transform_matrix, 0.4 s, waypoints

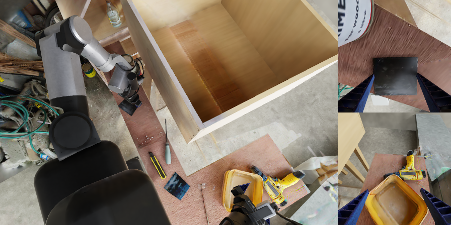R 444 -223 209, 81 11 -57, 15 -99 2, 103. L 157 429 13, 0 1 -100, 47 -88 -1, 86. Camera 188 19 985, 13 26 -96, 90 -44 0
right matrix: 0.560 0.150 0.815 0.444 0.100 -0.988 0.114 -0.223 0.823 0.017 -0.568 0.209; gripper: 0.103
left matrix: 0.882 0.472 -0.001 0.157 0.472 -0.882 0.006 0.429 0.002 -0.006 -1.000 0.013; gripper: 0.086

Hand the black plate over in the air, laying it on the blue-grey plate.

right matrix: 0.613 0.106 0.783 0.430 0.010 -0.992 0.126 -0.211 0.790 -0.069 -0.609 0.204
left matrix: 0.873 0.488 -0.003 0.157 0.488 -0.873 0.004 0.422 0.000 -0.004 -1.000 0.030; gripper: 0.069
